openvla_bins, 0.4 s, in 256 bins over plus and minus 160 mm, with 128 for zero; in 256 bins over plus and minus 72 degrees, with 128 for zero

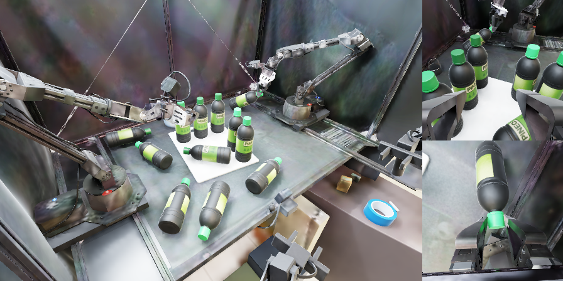R 255 -248 1159, -28 68 68, 47 -52 71, 29. L -77 -104 807, 64 -15 76, 74 38 -55, 66. Camera 604, 0 -81 -59

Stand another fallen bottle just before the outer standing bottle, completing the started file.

76 92 133 128 128 128 0 128 128 128 128 128 128 252
